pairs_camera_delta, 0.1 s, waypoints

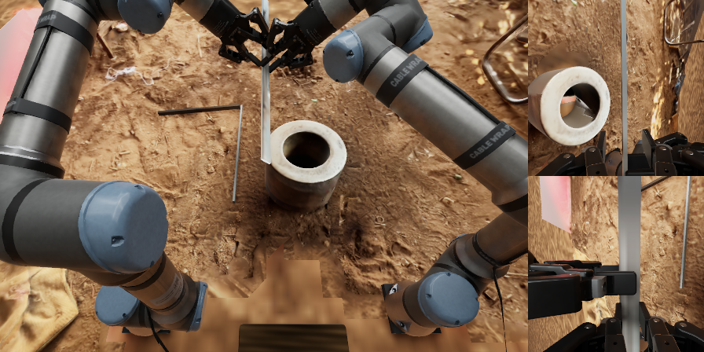R 11 -271 655, -70 37 61, 71 37 60, 22. L -1 -301 679, 71 37 60, 70 -37 -61, 44. Camera 941, -1 -52 -85

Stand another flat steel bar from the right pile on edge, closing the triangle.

R: position x=-1 y=+0 z=+0 grip=-22 | L: position x=+0 y=+0 z=+0 rotation rx=-0.3 ry=+0.1 rz=+0.1 grip=-40
